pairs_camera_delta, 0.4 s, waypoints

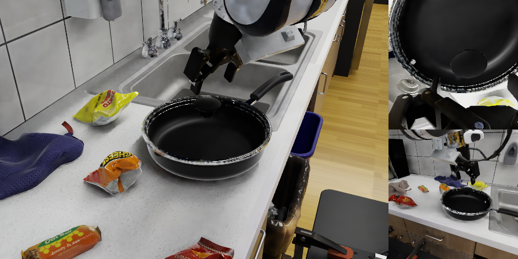R 34 -87 801, -23 66 72, -76 34 -55, 88. Camera 626, 0 -85 -52

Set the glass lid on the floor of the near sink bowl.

position x=-8 y=+40 z=+39 rotation rx=-0.4 ry=+0.1 rz=+0.0
